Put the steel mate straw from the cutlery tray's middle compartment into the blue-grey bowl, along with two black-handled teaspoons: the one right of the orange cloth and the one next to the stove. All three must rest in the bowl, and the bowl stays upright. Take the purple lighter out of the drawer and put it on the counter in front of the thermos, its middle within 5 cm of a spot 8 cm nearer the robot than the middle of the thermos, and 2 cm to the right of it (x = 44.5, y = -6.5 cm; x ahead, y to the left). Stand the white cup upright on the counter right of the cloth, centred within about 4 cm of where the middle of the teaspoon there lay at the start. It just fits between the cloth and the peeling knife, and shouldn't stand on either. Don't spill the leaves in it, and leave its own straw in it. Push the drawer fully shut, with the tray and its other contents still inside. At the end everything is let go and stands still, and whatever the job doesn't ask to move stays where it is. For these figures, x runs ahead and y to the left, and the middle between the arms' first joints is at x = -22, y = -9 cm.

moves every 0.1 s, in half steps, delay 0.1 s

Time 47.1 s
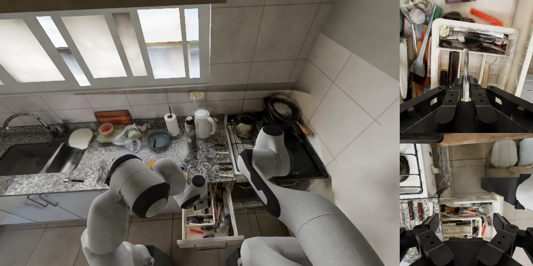C548 R565697346502600496502496400085e564608232 L496776342501600500401501483008e449620304

L469372481
L463378490
L457382497
L446396516
L435410531
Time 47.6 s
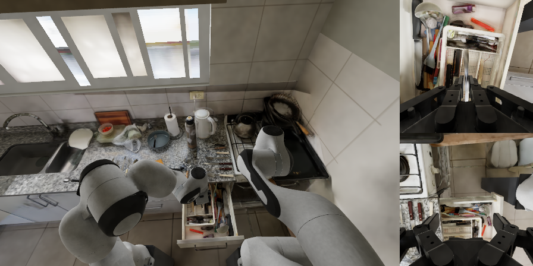C548 R565697346502600496502496400085e564608232 L495755343501600500402501482008e437609293

L426434544
L420456556
L419472563
L422482566499506503492
L427484568499506503492
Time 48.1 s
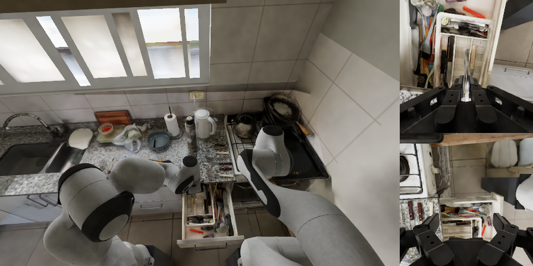C548 R565697346502600496502496400085e564608232 L485748354501600501402501482008e430606290

L431486570496506502492
L434490573496506502492
L435496575496506502492
L438500576495506502492
L440504577495506502492
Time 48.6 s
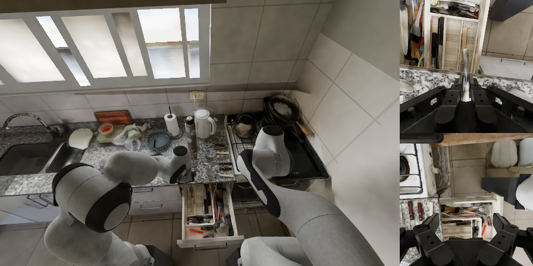C548 R565697346502600496502496400085e564608232 L474745368501600502402501482008e428606293

L440506577495506502492
L441506579494506501492
L440504577494504501492
L438504578494504501492
L441502579494506501492
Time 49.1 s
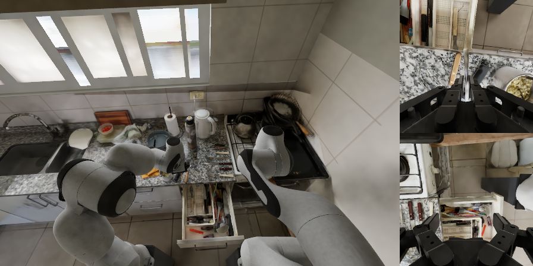C548 R565697346502600496502496400085e564608232 L462746385500600502402501482008e427609301

L441502579494506501492
L441502579496506500492
L441502579496506500492
L441502579495506498492
L441500579493504499492
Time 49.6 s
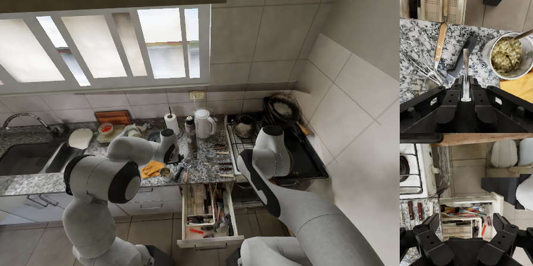C548 R565697346502600496502496400085e564608232 L453746399500600502401500483008e427613308

L441500579493504499492
L442500581495504498492
L442500581495506498492
L442500581495506498492
L442500581495506498492
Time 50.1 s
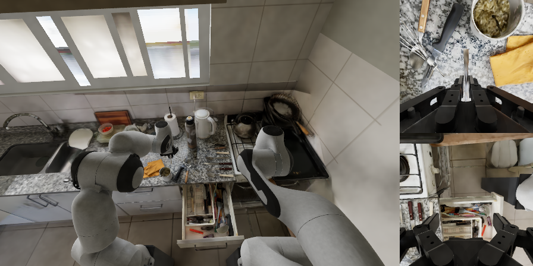C548 R565697346502600496502496400085e564608232 L443746414499600502401500483008e425618316

L442500581495506498492
L442500581495504498492
L440500582495504498492
L441498583495504498492
L439498584497506497492
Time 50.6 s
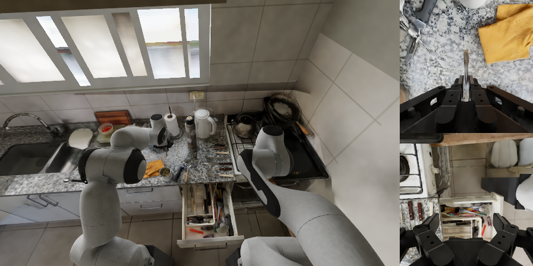C548 R565697346502600496502496400085e564608232 L432746430499600501401499484008e423626326

L439498584497506497492e465558555
L439498584496506495492
L439496584496504495492
L438496587497504497492
L438496587497506497492
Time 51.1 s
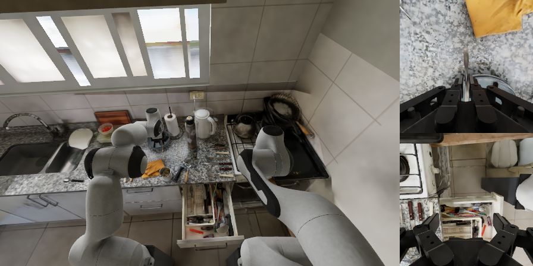C548 R565697346502600496502496400085e564608232 L422746445499600501401499484008e419636334

L439498589497506497492
L443510583497506497492
L446520575497504497492
L458520554496504495492
L470528535498504495492
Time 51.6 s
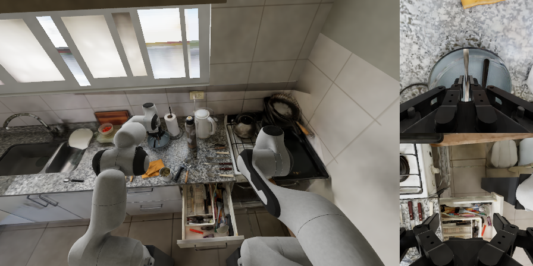C548 R565697346502600496502496400085e564608232 L414749457498600501401498484008e416648342

L479530522498504495492
L483524512498504495492
L485520505498504495492
L484512503498504495492
L484508503500504496492
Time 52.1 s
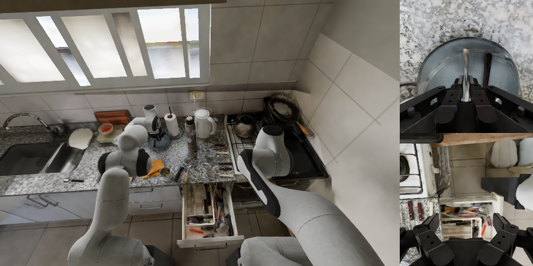C548 R565697346502600496502496400085e564608232 L413757460498600499401498485008e416658345

L484506503500504496492
L482500504500504496492
L483502501500504496492
L483502501500504496492
L482502499502504495492
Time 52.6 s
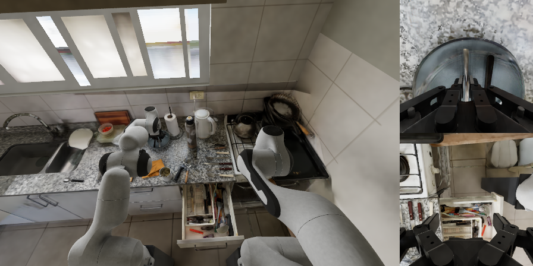C548 R565697346502600496502496400085e564608232 L413760460498600499401498485008e416659346

L482500499500504496492
L482496499
L484494498500502496514
L484494498500502496513
L484494498500502496513
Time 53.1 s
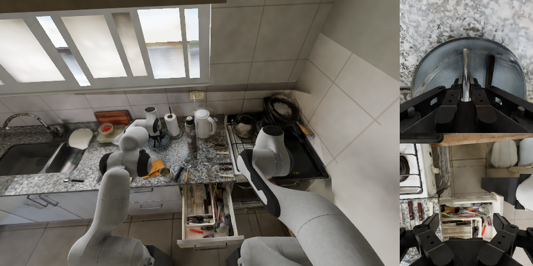C548 R565697346502600496502496400085e564608232 L413761460498600500401498485013e415659346

L483494497
L484492498
L488492497
L495492498
L501492497
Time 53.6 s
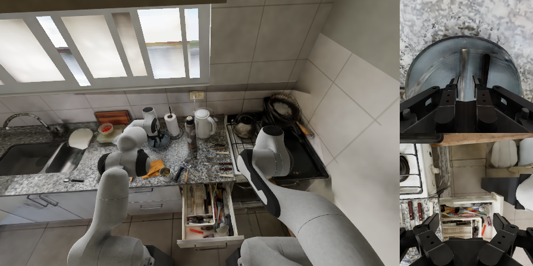C548 R565697346502600496502496400085e564608232 L411761460500600500401500486021e414660346

L505492498
L505492498
L503492497
L500494496
L498498495
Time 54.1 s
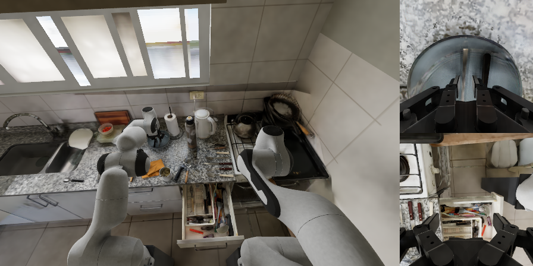C548 R565697346502600496502496400085e564608232 L411760460500600500401501486021e413659346

L499500494
L499502492
L499502494
L498500495
hold
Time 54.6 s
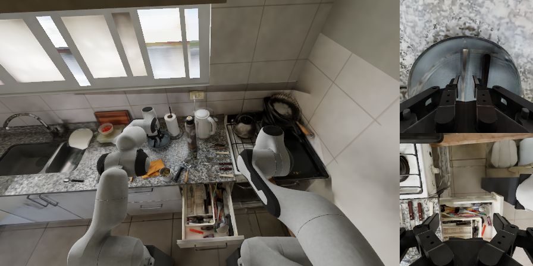C548 R565697346502600496502496400085e564608232 L411760460501600500401500486021e413659346

hold
hold
hold
hold
hold
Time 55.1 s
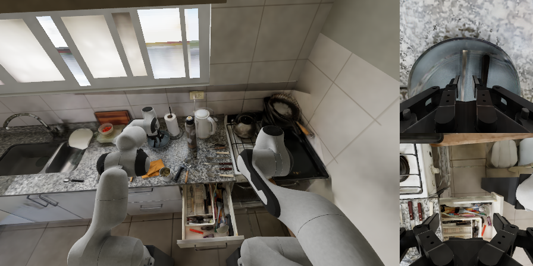C548 R565697346502600496502496400085e564608232 L411760459500600500401500486021e414658346

hold
hold
R488512492500492500460 L501484502500504500500
R475526483499484503460 L501466502500508500500
R456544471499472503460 L502440499500516500500
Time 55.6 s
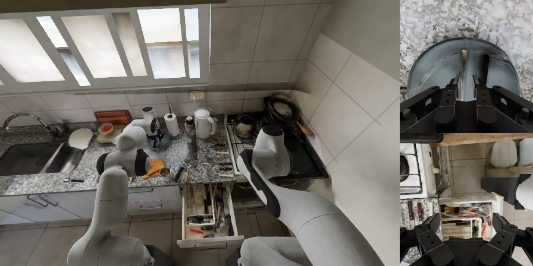C548 R565697346502600495503495400076e565608232 L411759459500600500401500487021e414658346

R442556464500464504460 L501422497499520498500
R432562460502460505460 L504412485500524500508
R428562458503458507460 L508412474498526501508
R428560456504458509473 L515422456498528501508
R429558455504458509488 L520430443498528501500
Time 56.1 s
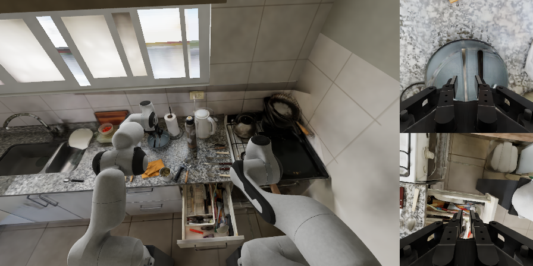C548 R555709339503600491527491404002e568608232 L412743458500600500400500500029e414648342

R429558455504458509500 L525444429498528501500
R429558455504458509500 L528452420498528501500
R429558455505458511500 L529458417501528502500
R429558455503458512500 L530460416501526502500
R429558455502458510499 L531460418503526503500
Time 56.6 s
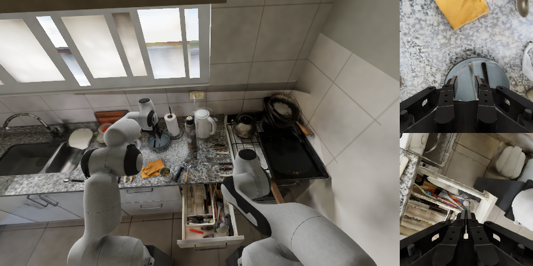C548 R543721331502600491551491415001e573609232 L417734446501600498401502515029e415633333

R428558456502460510499 L530460421503526503500
R428562458500460509499 L526462427503526503500
R428564458500458509499 L523464435503524503500
R427568460497462508499 L520468447505522502500
R427572460496464506499 L516472458505518502500
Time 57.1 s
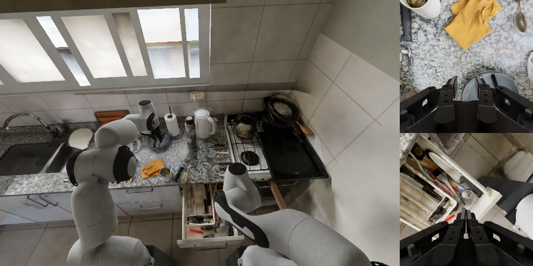C548 R532731322500600492571495430001e576608236 L423727432501600497404502528029e415622322

R427576460494466507499 L513478470505516502500
R429578459494468505499 L510482478506514504500e486478473
R432580460494466505499 L507488492506510504500e485488485
R438584460495466504499e415472599 L503492503505508502500
R440586459495462504499e414478611 L498494510505504502500
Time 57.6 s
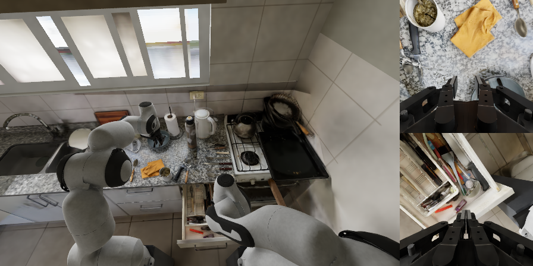C548 R522741316499600491583495445001e571604247 L425725425501600497406502534029e415617316

R443588460495460504499 L493496514
R445592461494456505499 L496494515
R445594461492454506499 L498494516
R452596467492450506499 L499494513
R457594473492448506499 L498496510
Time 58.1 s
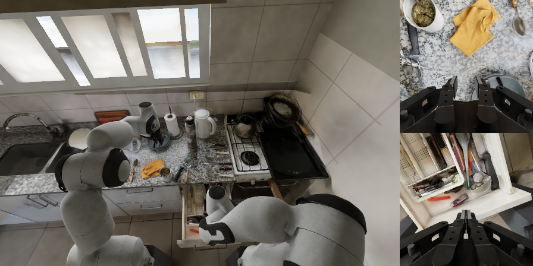C548 R514755309500600490595497470001e558601264 L425724426500600499407501536029e414617316

R465600481492450506499 L499498507
R473606484492454506499 L500498504
R478612486494464505499
R480612485495472502499 Le488502503
R483590490495482502499 Le486502504
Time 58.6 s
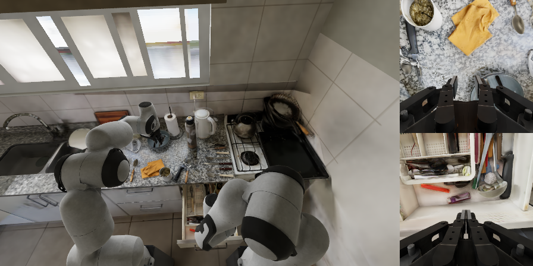C548 R511771305501599488600499500001e542607285 L424724427500600500407500536029e413617316

R484580494495492502499
R485570500 L497502503
R486562502 L496504502
R488548503
R487544501 L503504501
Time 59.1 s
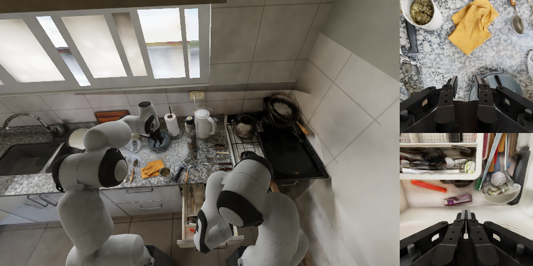C548 R511783303502599486600499505001e531617301 L424723427500600500407500536029e412616316

R487540501 L503504501
R486536504 L501504502
R488536503
R488532503 L499504503
R489532505 L501504502
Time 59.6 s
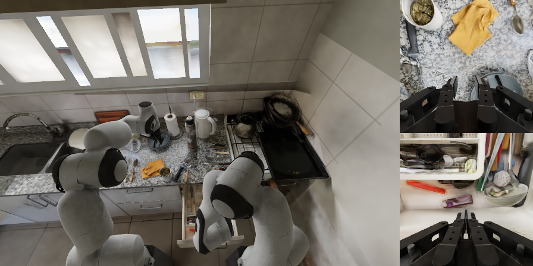C548 R511787302502599486600499505001e528621306 L424723427500600500407500536029e412616316

R489532505 L501504502
R489532505 Le489504505
R489528505 Le489504505
R492524506
R490520507
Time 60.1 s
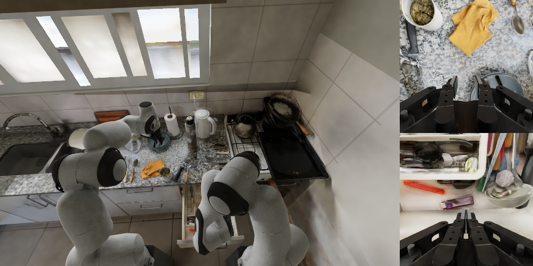C548 R511790302502599486600499504001e526624308 L425724427500600500407500536029e411617316

R491516509
R491514509
R491514509
R494514505
R495512502
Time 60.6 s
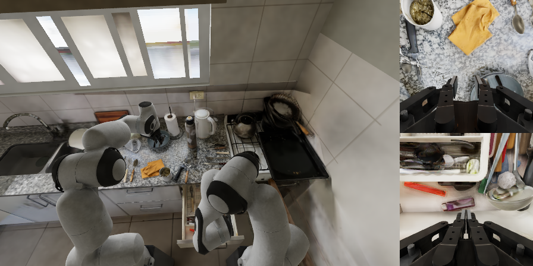C548 R510791303501599486600500505001e526626310 L424724427500600500407500536029e410617317

R496508500
R497502497
hold
R499494498
R500494500
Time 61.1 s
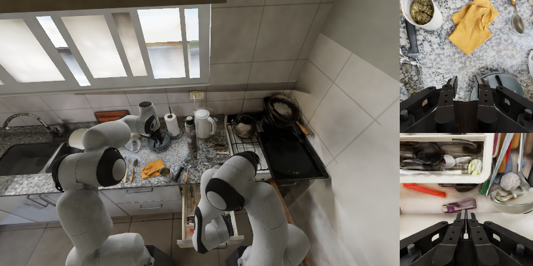C548 R509793302501599485600500505001e525628312 L424724427500600500407500536029e410617317

R503494501
R503494501
R503494501
R503494501
R503494501
R503494501
R501508497
R499522494
R498534490
R498546486
R498546486
R496550486
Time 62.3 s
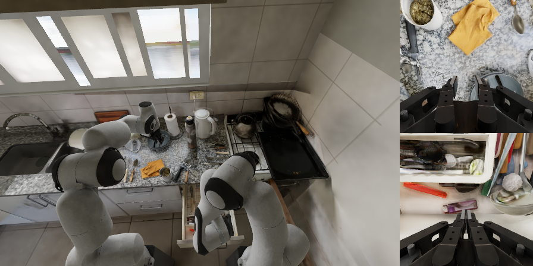C548 R509794302500599486600501506001e524630313 L424724427500600500407500536029e410617317

R493550490
R495542494
R496540495
R498540496
R498536496
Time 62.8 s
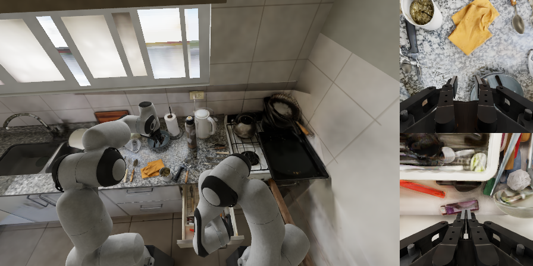C548 R509798300500599486600501506001e522635317 L424724427500600500407500536029e410617317

R498534496
R500534496
R500534496
R500534496
R499532498
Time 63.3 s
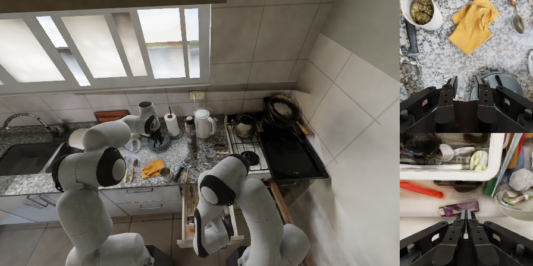C548 R509801300500599486600501506001e521638319 L424724427500600500407500536029e410617317

R499528498
R497524499
R497522499
R499522498
R499522498
R499520498
